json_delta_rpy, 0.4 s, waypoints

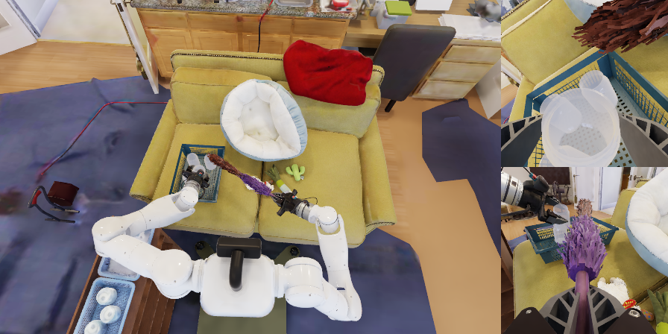R 410 -118 201, 50 78 -38, 84 -54 -1, 5. L 553 267 163, 85 -1 -53, -29 -85 -44, 64. Camera -109 -45 1403, 49 3 -87, 6 -100 0

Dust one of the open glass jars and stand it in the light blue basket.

{"right": {"position": {"x": 47.7, "y": 103.1, "z": 3.6}, "rotation": {"roll": 0.1, "pitch": -0.7, "yaw": 1.1}, "grip": 0.00}, "left": {"position": {"x": -8.2, "y": 16.7, "z": 47.6}, "rotation": {"roll": 19.5, "pitch": -5.5, "yaw": -6.8}, "grip": 0.27}}
